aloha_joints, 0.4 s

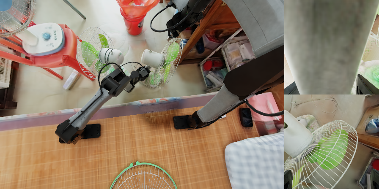R joints 12 113 113 -72 5 -20, 435 -221 534, 31 -2 -95, 49 -85 18, 91. L joints -42 185 100 72 5 15, 433 -112 143, 66 -72 -23, -75 -62 -23, 56. Camera 61 0 901, 20 -7 -98, -9 -99 5
[-0.731, 3.236, 1.749, 1.252, 0.091, 0.263, 0.57, 0.213, 1.978, 1.967, -1.258, 0.092, -0.348, 0.93]

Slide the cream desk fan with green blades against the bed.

[-0.710, 3.246, 1.734, 1.306, 0.337, 0.274, 0.18, 0.213, 1.978, 1.967, -1.258, 0.092, -0.348, 0.94]
